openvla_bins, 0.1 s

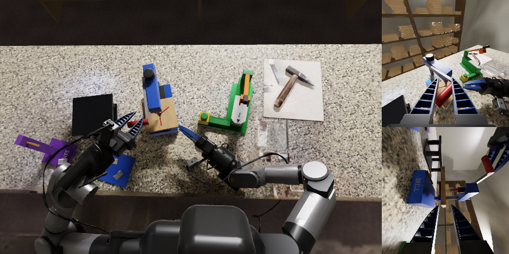R -34 6 1014, -79 -58 20, -4 -28 -96, 31. L -182 -31 852, 57 -69 45, 82 54 -20, 29. Camera 1083, -4 -28 -96

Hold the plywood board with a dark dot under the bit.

128 127 128 128 128 129 80 128 128 128 128 128 128 75
